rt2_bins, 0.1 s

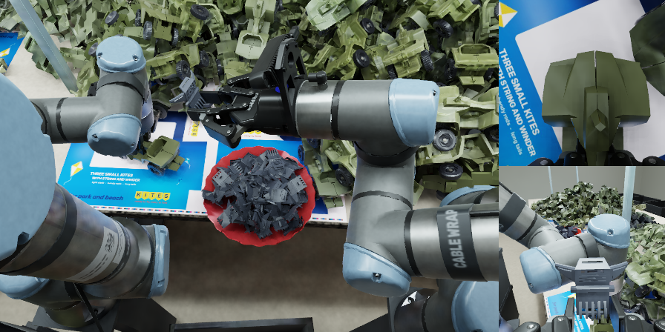R 232 110 331, 23 92 -33, 97 -25 -1, 36. L 333 313 46, 7 17 -98, 94 -34 1, 19. Camera -118 -10 731, 53 7 -85, 12 -99 -1

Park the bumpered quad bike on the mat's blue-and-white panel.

0 128 128 128 128 128 128 255 125 127 134 124 129 148 255
